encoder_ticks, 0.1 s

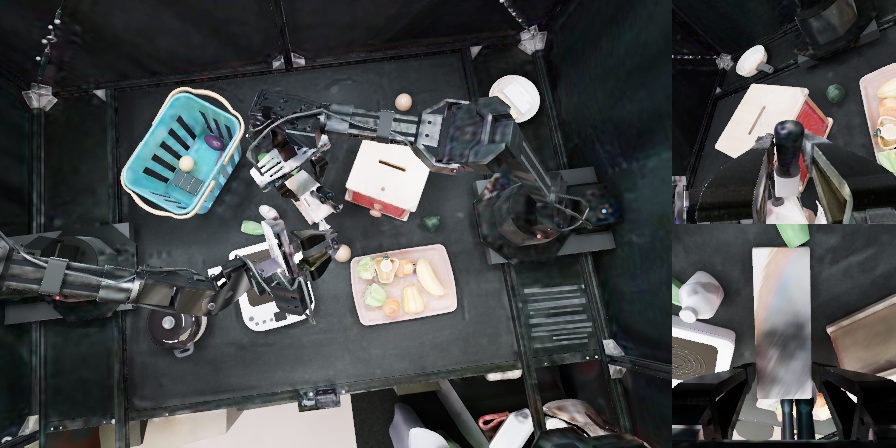R joints -19 39 -30 15 100 44, 98 -14 113, -36 -21 -91, 48 -87 1, 48. L joints -17 5 26 -72 -37 93, -32 -48 240, 32 -91 -27, -83 -13 -55, 14. Camera -117 -45 898, 17 -2 -98, -12 -99 0
1826,2492,1701,2221,3184,2550,48,1858,2109,2347,1234,1627,3106,14

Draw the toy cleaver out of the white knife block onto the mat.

1826,2492,1701,2221,3184,2550,37,1928,2055,2376,1409,1913,3061,0
